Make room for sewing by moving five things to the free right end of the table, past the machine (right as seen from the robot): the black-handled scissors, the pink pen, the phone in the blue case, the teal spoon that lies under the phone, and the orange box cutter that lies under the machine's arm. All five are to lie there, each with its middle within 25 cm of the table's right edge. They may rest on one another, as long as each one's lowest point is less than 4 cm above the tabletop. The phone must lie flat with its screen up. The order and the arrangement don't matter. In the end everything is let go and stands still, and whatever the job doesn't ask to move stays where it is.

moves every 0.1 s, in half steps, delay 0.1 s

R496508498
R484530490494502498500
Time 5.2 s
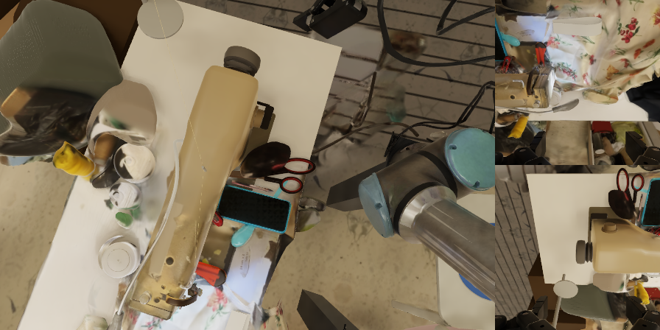C580 R518598325454587518471505405088 L474600183454587516470502405088

R467564479486502494500
R447608460478504489500
R430652434471506483500
R419694402467508477500
R418728368467510471500
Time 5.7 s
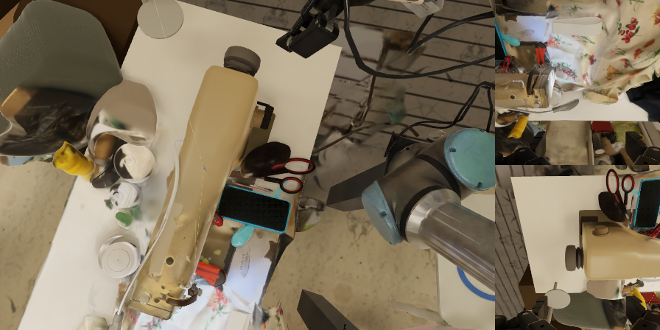C580 R511612320458590511469497405088 L474600183454587516470502405088

R439684388475508477500
R450702361477508473500
R467716337481510469500
R480674367485508474500
R497692342489510470500
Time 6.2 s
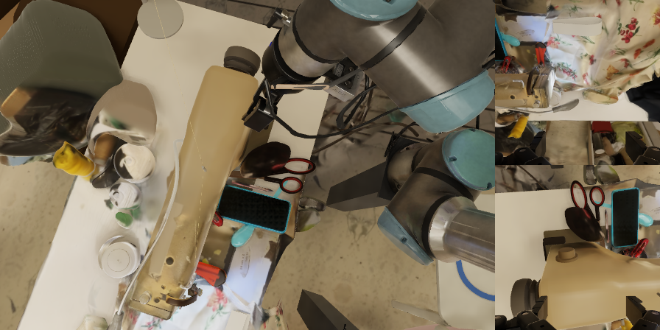C580 R502643299472596500463489408088 L474600183454587516470502405088

R521698329493510468500
R524658361497508474500
R544664353499508472500
R560660356503508474500
R572654362505506476500
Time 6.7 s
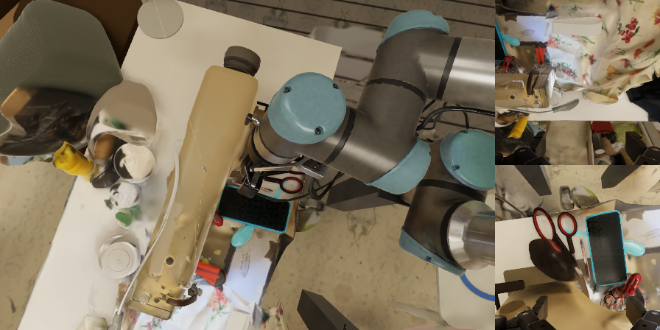C580 R505669277486599498458492410088 L474600183454587516470502405088

R574638378507506478500
R563606406508504484500
R544570439506504490500
R527540465504502494500
R516522484
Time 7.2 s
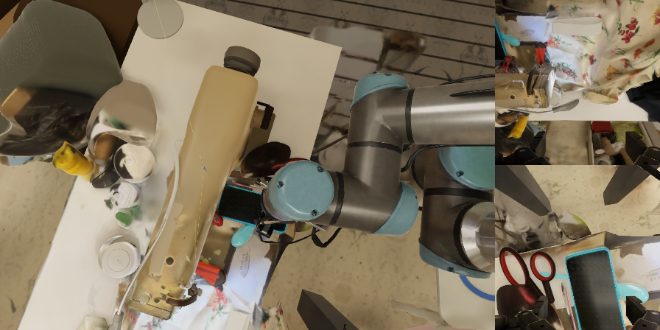C580 R513685262495600501455499411088 L474600183454587516470502405088

R508510492
R504506496
R502502498
hold
hold
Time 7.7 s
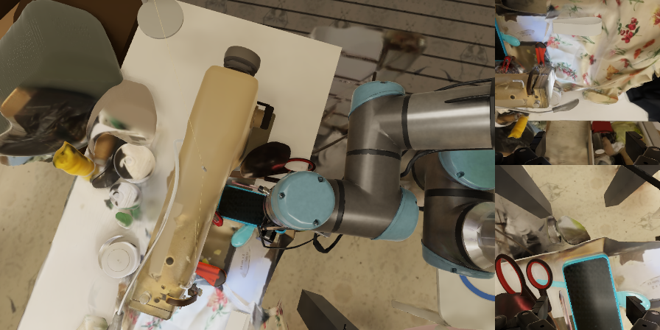C580 R514687261496600501455499411088 L474600183454587516470502405088

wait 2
R492508500498496500500
R474532501494488504500
R454558501490476508500
R438582500488468512500
R434592500488464514500
R444582502490468514500
R460560501492476510500
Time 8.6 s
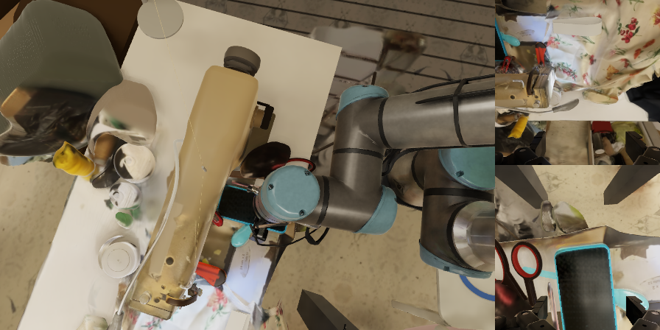C580 R507697261491600496468493406088 L474600183454587516470502405088

R476536501494486506500
R486520500496492504500
R494508500
R496504500
hold
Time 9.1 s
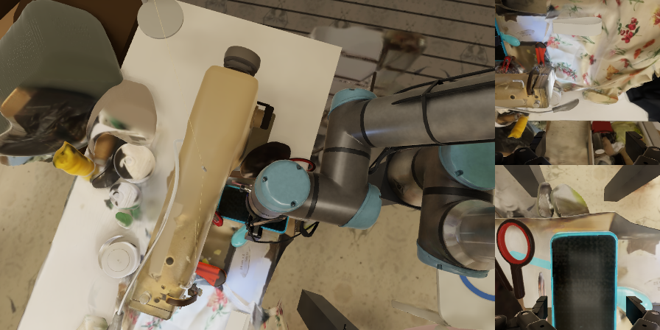C580 R504701261489599493474490404088 L474600183454587516470502405088

hold
hold
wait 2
R500506500
R500514502
R498518502
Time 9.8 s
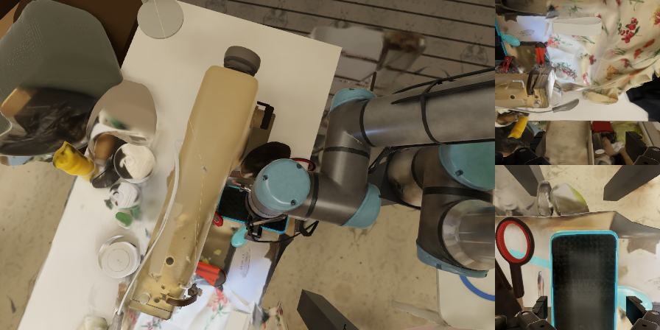C580 R504702261488599493474490404088 L474600183454587516470502405088

R498522502
R498522502
R498522500
R498522500
R498520500
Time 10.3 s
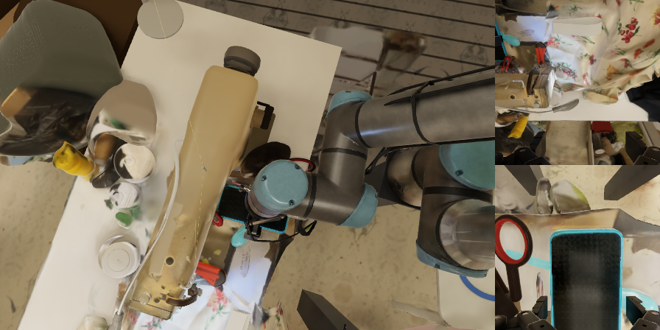C580 R503705261488599493474490404088 L474600183454587516470502405088

R498516500502500500460
R498510500502500500460
R500506500502500500460
hold
R500502500500500500460
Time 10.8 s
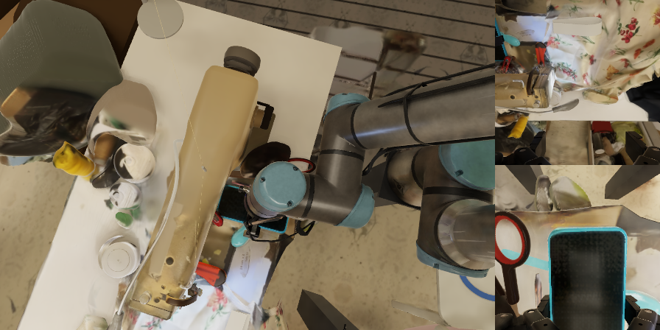C580 R503707261488599493474490404080 L474600183454587516470502405088

R502502500500500500460
R502502500500500500460
hold
hold
hold
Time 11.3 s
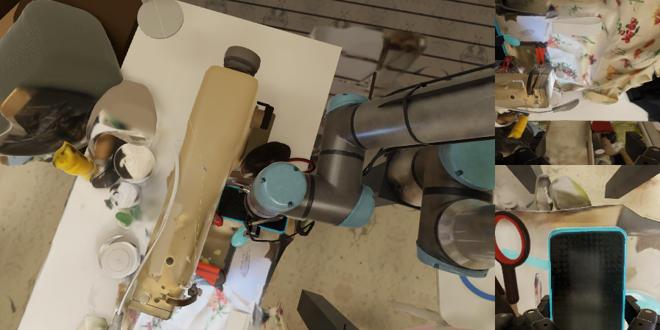C580 R503707261488599493474490404080 L474600183454587516470502405088

hold
R510496498
R518490495
R530490491
R536488489
R538488491
R540486491498500502490
R538482495496498504490
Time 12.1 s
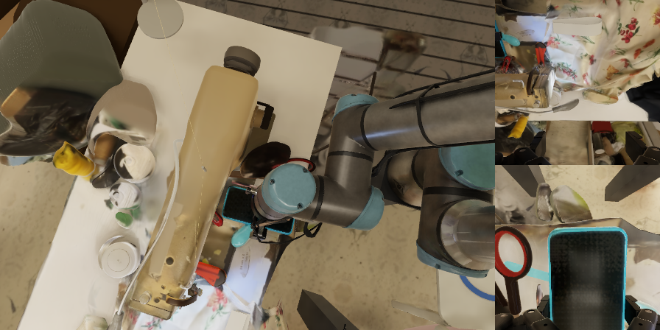C580 R508705260488599493474490404080 L474600183454587516470502405088

R536476499494498506490
R534472505494498508490
R532470507492498508490
R530468509492498510490
R530468509492498510490
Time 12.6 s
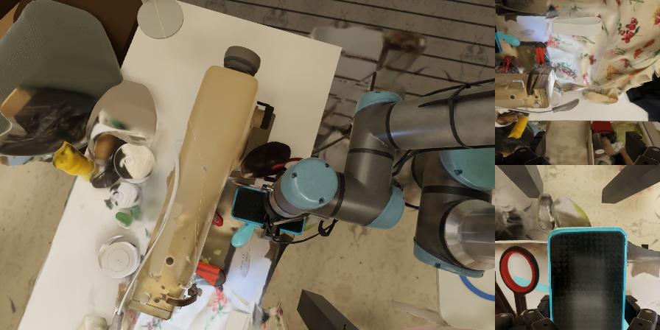C580 R513702260485598490475486404080 L474600183454587516470502405088

R528466509492498510490
R528466509492500510490
R528466511492500510490
R528466511492500510490
R530468511492498510490
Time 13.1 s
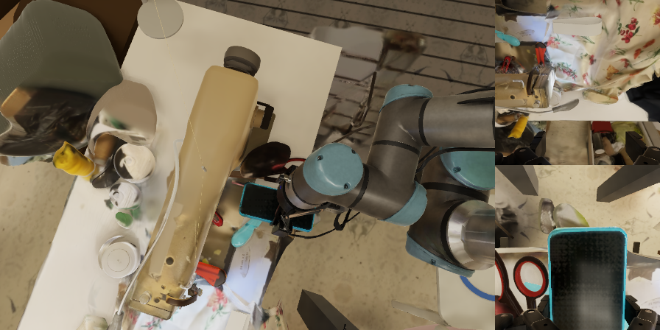C580 R517697262480597486477481405080 L474600183454587516470502405088

R530468509492498510490
R530468509492498510490
R528466509492498510490
R528466509492498510490
R528466509492498510490
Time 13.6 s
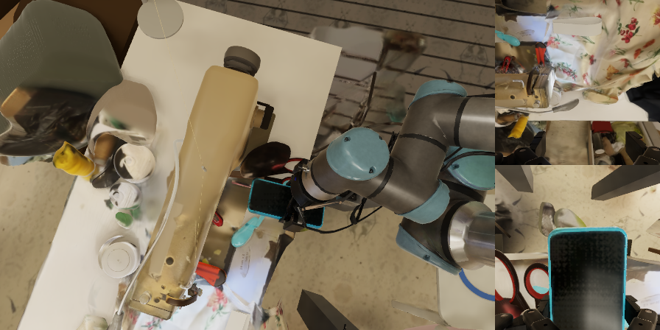C580 R522692264475595481479476405080 L474600183454587516470502405088

R522474507494498508490
R516484506496500506490
R508490502
R504496502
hold
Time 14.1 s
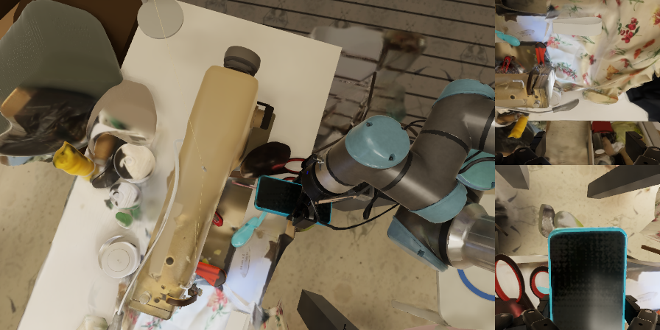C580 R524689264472594479480473406080 L474600183454587516470502405088

hold
hold
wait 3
R499498530504502494490
R503496608511508480490
R522488711521514459490
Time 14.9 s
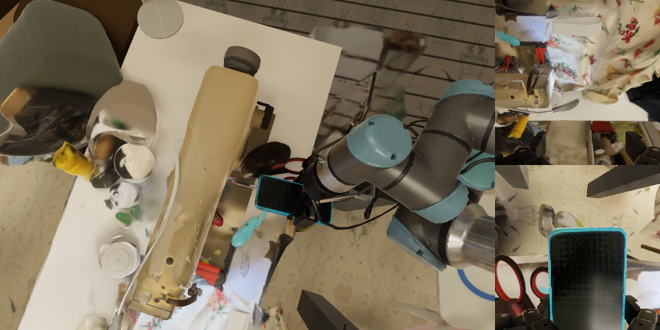C580 R525689266472594480479474406080 L474600183454587516470502405088

R561474808526518439490
R560476766522514445490
R556480698515510460490
R588472709509510452490
R615464717502508448490
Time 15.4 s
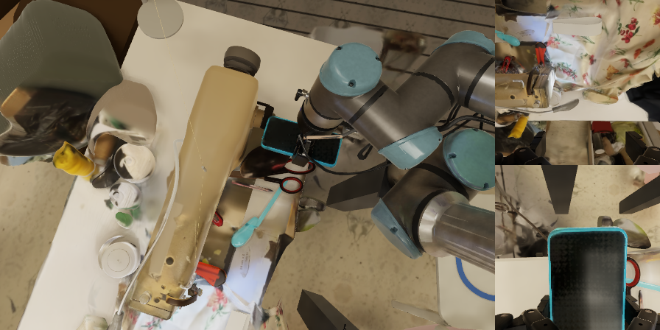C580 R531686302495600492468491406080 L474600183454587516470502405088

R599468681501506456490
R597470655499506462490
R567478600497504474490
R544486561500502484490
R523492533500500492490
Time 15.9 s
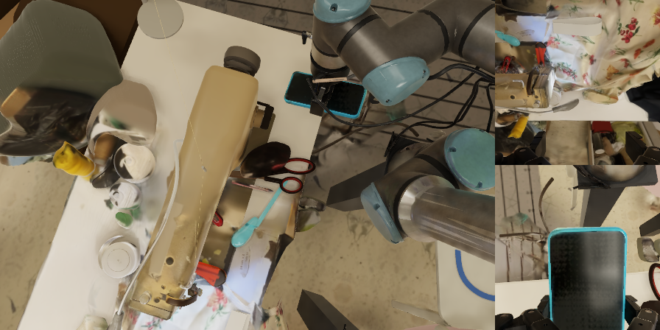C580 R545682325515598492463498407080 L474600183454587516470502405088

R513496518
R504498508
R502498506
hold
hold
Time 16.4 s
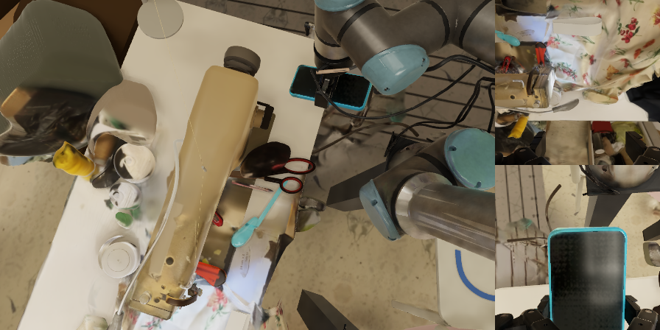C580 R546682328517598492464498407080 L474600183454587516470502405088

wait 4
R486500510
R453502543504500508490
R401506591508498516490
R342516643513496524490
R287534684517494532490
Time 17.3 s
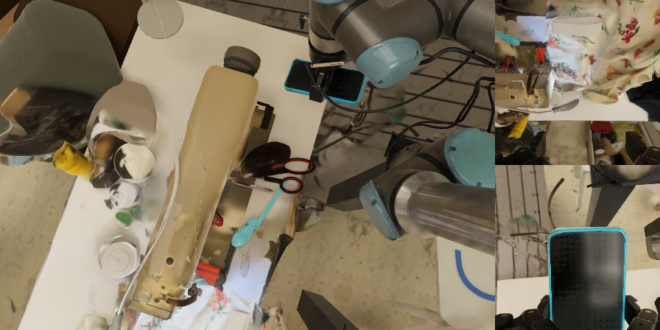C580 R539682335513599494464499407080 L474600183454587516470502405088

R321532653513494528490
R295552666515492532490
R281572667515492534490
R324562629513492526490
R318576628513492528490
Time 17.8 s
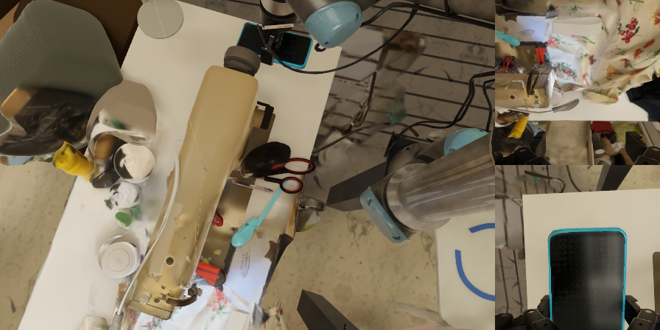C580 R509689360497600502467501405080 L474600183454587516470502405088

R333578609511492526490
R359570586509494522490
R398552559506496516490
R437534534504496510490
R466518517
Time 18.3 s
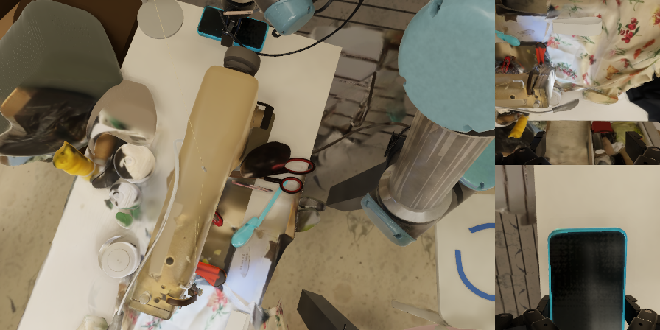C580 R488698374486599507470502405080 L474600183454587516470502405088

R482508509
R492504504
R494502500
hold
hold
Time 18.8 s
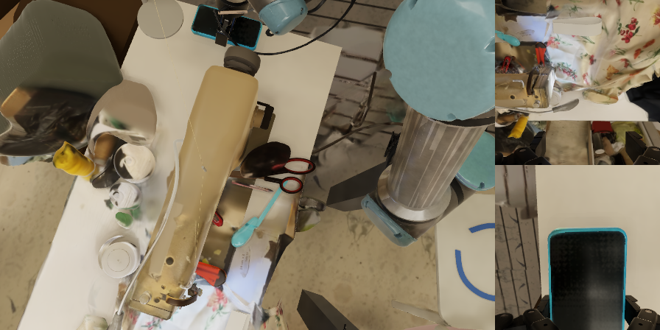C580 R486699375485599507471502404080 L474600183454587516470502405088

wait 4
R500510500498502498490
R498520498498504496490
R496530498498504494490
R494536498498504492490
R496540498498504494490
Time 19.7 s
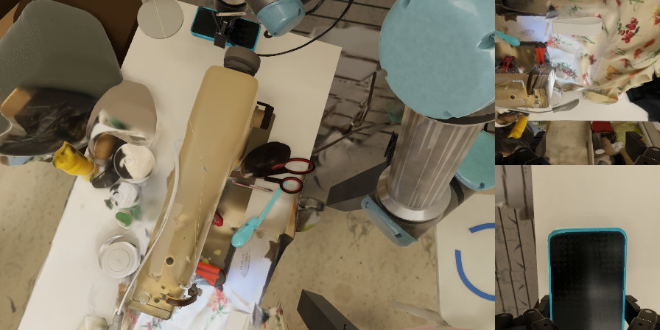C580 R485702374487599506470502405080 L474600183454587516470502405088

R496542500
R498538500
R498532500
R500522500
R500516500
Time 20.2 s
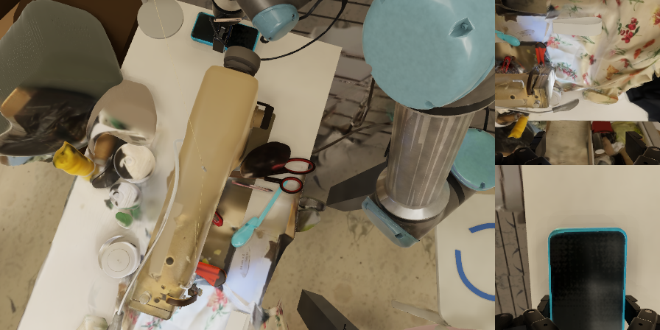C580 R485707374488599506469502405080 L474600183454587516470502405088

R502510500500500498514
R502506500500500498508
R502504500500500500508
R502502500500500500508
R502490500500500500507
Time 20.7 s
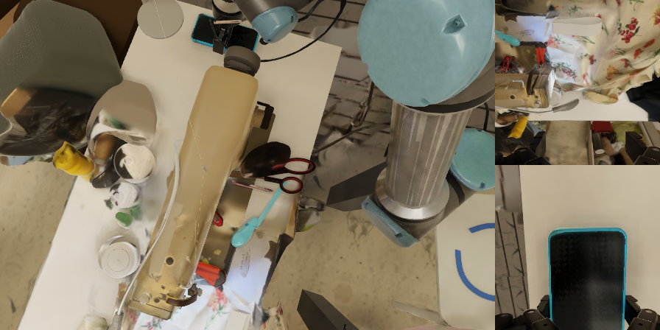C580 R485708374489599506469502405088 L474600183454587516470502405088

R502478500
R502466500
R502456500
R502452502500500500463
R504450500502500500463
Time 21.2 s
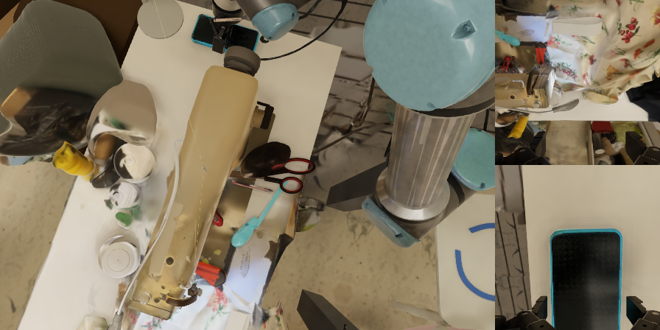C580 R485705374489599506469502405088 L474600183454587516470502405088

R506450500502500500463
R506450500
R504460502500500500475
R502472502500500500489
R502482502
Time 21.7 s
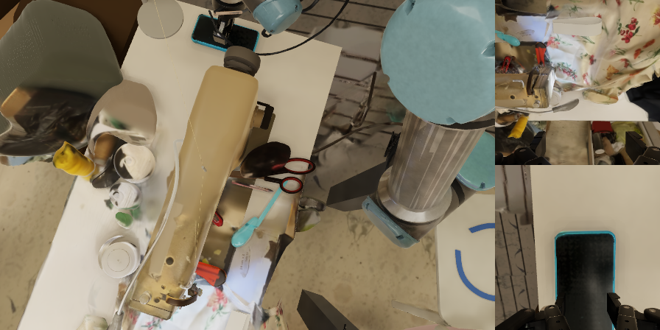C580 R486698374489599506469502405051 L474600183454587516470502405088

R502488502
R500492502
R500494502
R500496502
hold
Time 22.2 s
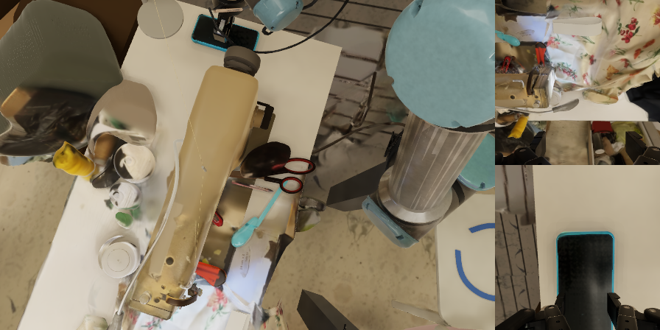C580 R486697374489599506469502405051 L474600183454587516470502405088

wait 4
R514494494
R547480473500494496500
R598464441498490492500
R651450403496482488500
R694448370496478484500
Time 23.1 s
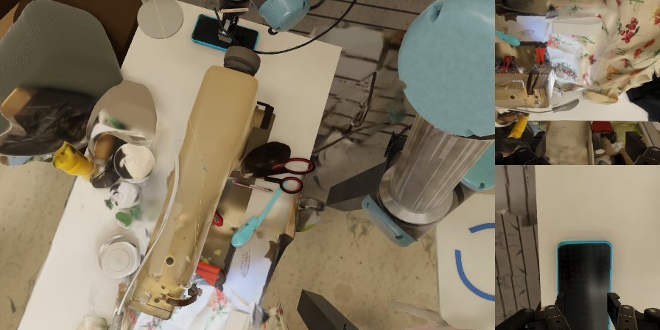C580 R493694370490599505472502404051 L474600183454587516470502405088

R717454343494474484500
R672470371494480486500
R666484367494480488500
R644496376494482488500
R619502394494486490500
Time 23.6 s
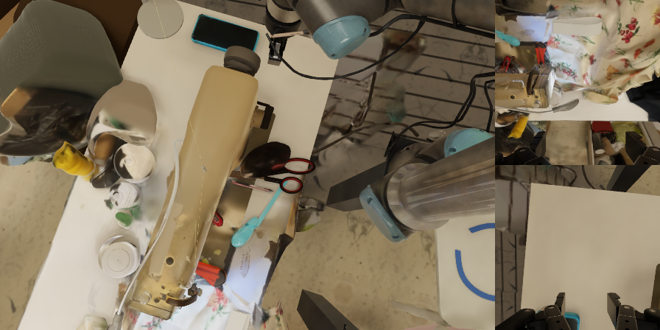C580 R520687350497600502483501401051 L474600183454587516470502405088

R584506423496490492500
R553506452498494496500
R529506473
R516504486
R508502492
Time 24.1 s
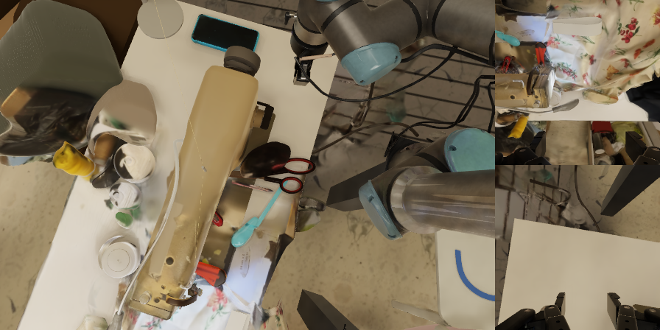C580 R530688341499600500487500401051 L474600183454587516470502405088

R504502496
hold
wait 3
R495506474
R487518410500496500500
R487536322500490500500
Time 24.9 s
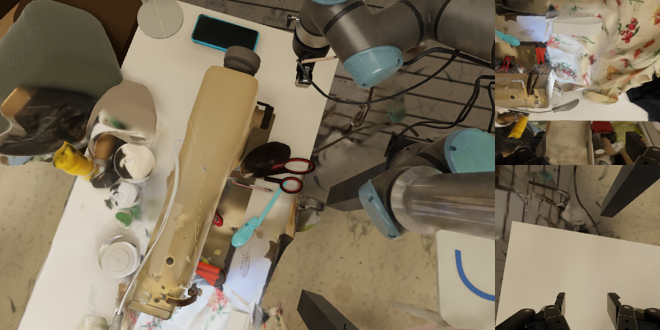C580 R531689339500600500487500401051 L474600183454587516470502405088

R500556244500486500500
R505550278500488500500
R531560255500486500500
R553562268500486500500
R556556300500488500500
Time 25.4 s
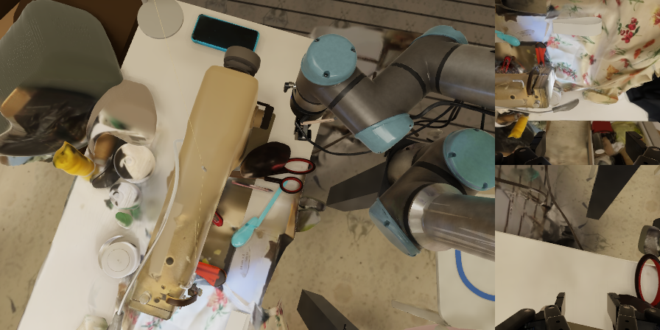C580 R531696305500600500494500400051 L474600183454587516470502405088

R548542357500492500500
R533526413
R519514453
R509506478
R504502490
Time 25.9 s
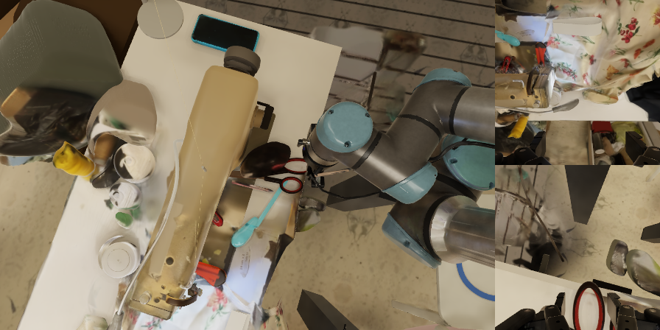C580 R537701288500600500497500400051 L474600183454587516470502405088

R500500496
hold
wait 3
R498506502
R498514502500498500500
R496520502
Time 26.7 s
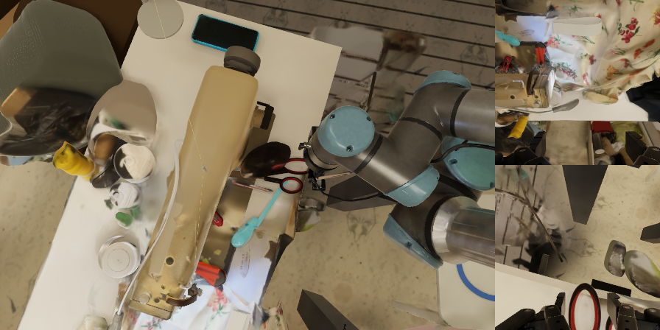C580 R537702287500600500497500400051 L474600183454587516470502405088

R498524502
R498524502
R498524500
R498522500
R500520500
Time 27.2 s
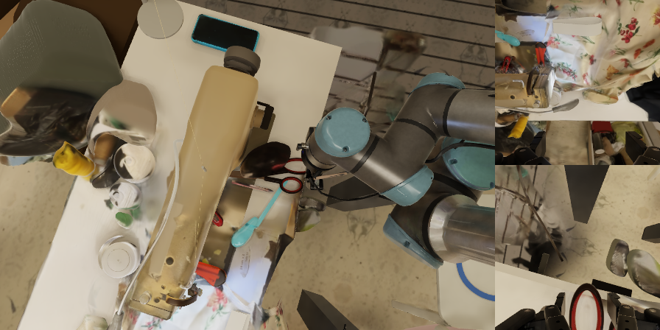C580 R536705288500600500498500400051 L474600183454587516470502405088

R500516500500500500460
R500510500500500500460
R502506500500500500460
R502504500
R502504500500500500460
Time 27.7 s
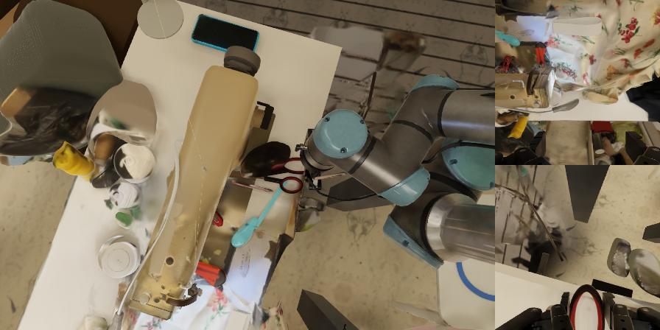C580 R536706288499600500498500400041 L474600183454587516470502405088

R502502498500500500460
R502502498498500498460
hold
hold
hold
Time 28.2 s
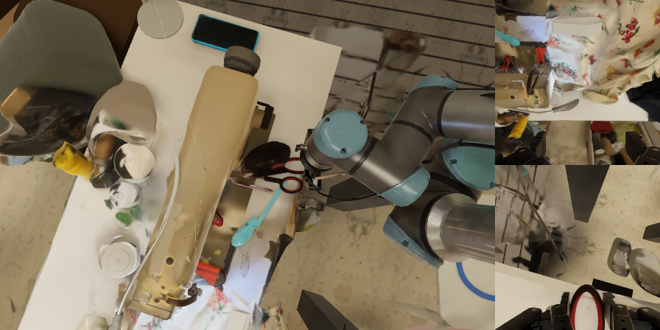C580 R536707288500600500498500400041 L474600183454587516470502405088

hold
R512500494
R522500487
R531498481
R537496479
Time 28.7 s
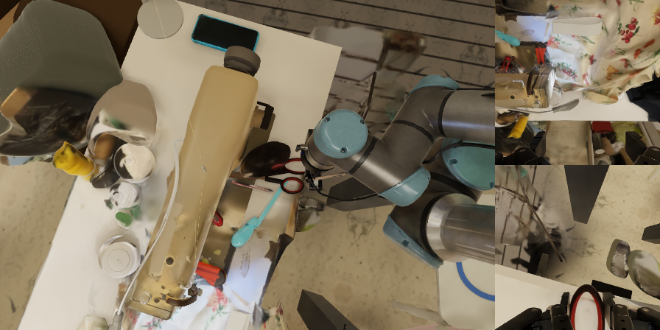C580 R537707287500600500498500400041 L474600183454587516470502405088

R537492479
R535486479
R528478485
R520470489500498500490
R516464502500490498490
